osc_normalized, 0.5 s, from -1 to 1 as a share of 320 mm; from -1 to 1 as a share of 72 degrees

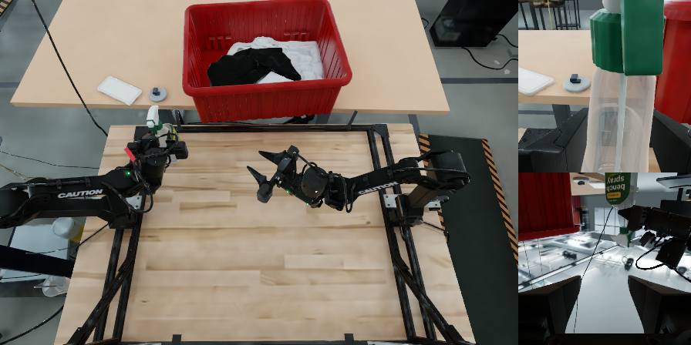R 104 21 241, 57 82 -3, -82 57 -1, 54. L 239 327 176, 98 4 -19, 4 -100 -2, 39. Camera -252 19 926, 43 -1 -90, -1 -100 0

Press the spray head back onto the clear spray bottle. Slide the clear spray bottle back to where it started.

[0.000, 0.000, 0.000, 0.000, 0.000, 0.000, -0.36, -0.002, -0.002, -0.009, 0.005, 0.001, -0.001, 1.00]
